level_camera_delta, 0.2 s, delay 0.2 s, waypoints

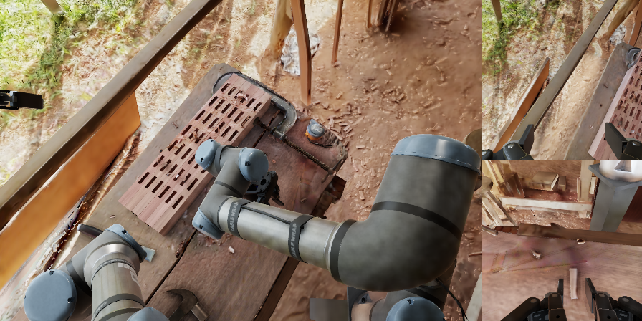R 130 978 238, 65 71 -28, -40 0 -92, 31. L -443 591 362, 4 89 45, 100 -2 -5, 88. Camera 1004, 2 93 37, 100 -2 0

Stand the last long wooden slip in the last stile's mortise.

R501505500500502500499
